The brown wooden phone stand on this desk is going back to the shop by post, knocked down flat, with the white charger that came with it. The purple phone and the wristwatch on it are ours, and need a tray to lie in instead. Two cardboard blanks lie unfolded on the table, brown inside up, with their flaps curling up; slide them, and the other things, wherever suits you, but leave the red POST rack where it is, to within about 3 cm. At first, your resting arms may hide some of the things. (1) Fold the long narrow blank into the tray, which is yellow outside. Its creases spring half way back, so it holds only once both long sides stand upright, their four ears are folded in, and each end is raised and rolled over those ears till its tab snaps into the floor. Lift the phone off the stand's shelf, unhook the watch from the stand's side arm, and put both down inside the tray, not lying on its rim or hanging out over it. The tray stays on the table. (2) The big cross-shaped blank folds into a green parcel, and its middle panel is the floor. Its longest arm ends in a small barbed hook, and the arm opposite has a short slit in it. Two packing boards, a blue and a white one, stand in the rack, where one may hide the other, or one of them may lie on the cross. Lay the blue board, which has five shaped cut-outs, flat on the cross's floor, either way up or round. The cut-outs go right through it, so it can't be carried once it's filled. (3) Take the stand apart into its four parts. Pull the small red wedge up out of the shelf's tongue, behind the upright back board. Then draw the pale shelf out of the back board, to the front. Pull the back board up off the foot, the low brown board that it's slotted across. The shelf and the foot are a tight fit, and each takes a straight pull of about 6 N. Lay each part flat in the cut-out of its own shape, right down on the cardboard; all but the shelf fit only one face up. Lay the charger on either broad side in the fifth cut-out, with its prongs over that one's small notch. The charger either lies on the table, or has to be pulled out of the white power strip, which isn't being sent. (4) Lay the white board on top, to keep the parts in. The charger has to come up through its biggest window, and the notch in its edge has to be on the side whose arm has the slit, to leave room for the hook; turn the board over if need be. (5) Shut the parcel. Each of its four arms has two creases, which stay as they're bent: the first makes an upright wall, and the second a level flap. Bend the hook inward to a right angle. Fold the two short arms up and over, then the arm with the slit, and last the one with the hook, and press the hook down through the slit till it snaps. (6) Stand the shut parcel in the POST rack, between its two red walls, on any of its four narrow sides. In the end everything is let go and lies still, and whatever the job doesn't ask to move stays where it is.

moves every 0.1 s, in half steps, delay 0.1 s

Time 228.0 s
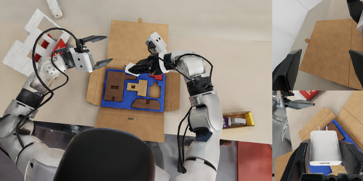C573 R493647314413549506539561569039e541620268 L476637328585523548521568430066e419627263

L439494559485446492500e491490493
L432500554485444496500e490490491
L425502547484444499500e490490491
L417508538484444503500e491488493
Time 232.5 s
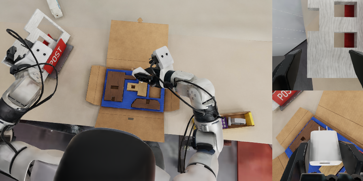C573 R500651312430559541570543557039e546634256 L408640324455551573555581478066e412617257

R513504490511524490490e497528472
R514506490511524490490e501524469
R512508488511524490490
R506508487511522490490
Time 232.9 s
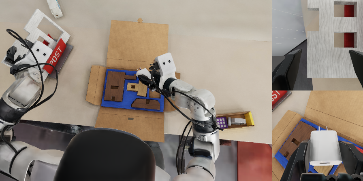C573 R503652311442560555581534548039e545640251 L408641324455551573555581478066e412617257

R511506490511524490490
R513508490510524488490
R512512488510524488490e497520468
R512512486510524488490e498516466
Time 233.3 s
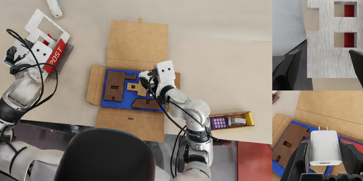C573 R506653310456560567590525537039e542644246 L408641324455551573555581478066e412617257

R510512486511524490490
R506510485511524490490
R512512486512528488490
R516514485514532484490
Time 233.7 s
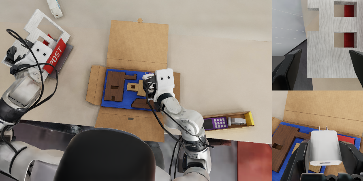C573 R509655308471558576596518524039e541647240 L408641324455551573555581478066e412617257

R518516485515534483490
R516514485514532484490
R512514486514530486490
R506514487511524490490
